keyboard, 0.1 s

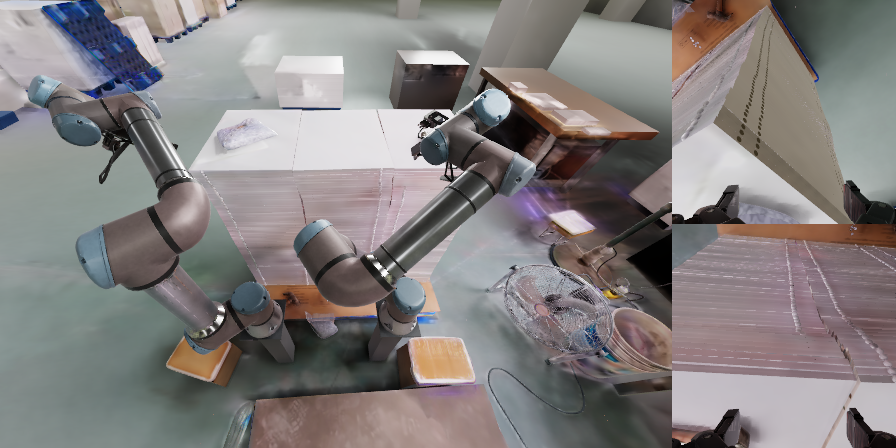R 322 454 713, -7 79 61, -100 -1 -10, 88. L -608 461 784, 38 77 52, -83 4 55, 88. Camera 567, 1 75 66, 100 -1 0

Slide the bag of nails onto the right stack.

R> r4 w4 L> d3 w5 e1
